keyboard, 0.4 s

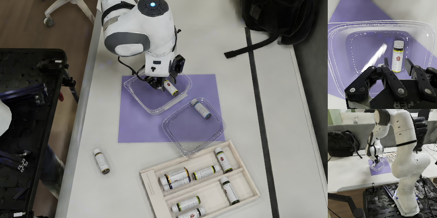R 9 834 610, 11 99 7, 80 -13 59, 42. Camera 878, 0 85 53, 100 0 0

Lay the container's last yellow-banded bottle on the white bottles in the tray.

> w1 x1
